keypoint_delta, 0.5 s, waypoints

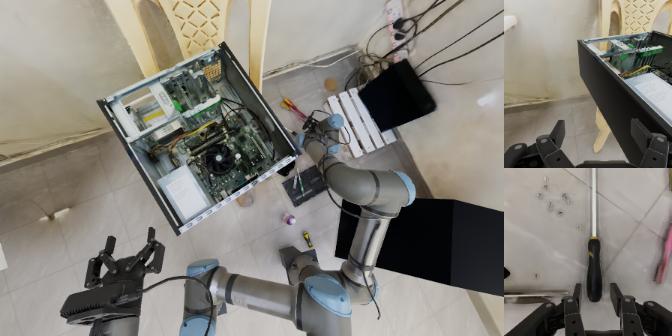R 475 1134 394, -15 99 8, 49 0 87, 42. L -233 510 -84, -17 53 83, 98 -2 21, 88. Camera 1180, 12 98 15, 99 -12 0

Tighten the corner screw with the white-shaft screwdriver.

R496529501520500538480499465
